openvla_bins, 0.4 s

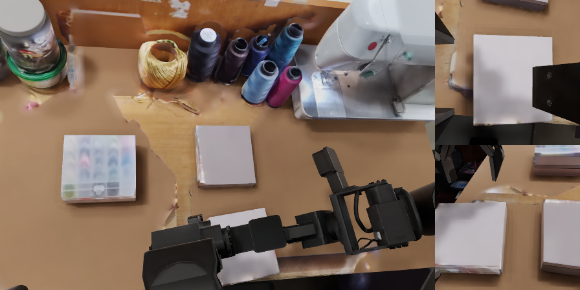R 91 174 664, -80 33 50, 57 15 81, 106. L -27 189 657, 2 29 96, 20 94 -29, 74. Camera 735, 21 -34 -92

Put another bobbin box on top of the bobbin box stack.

128 129 129 128 128 128 255 129 130 129 127 128 128 176
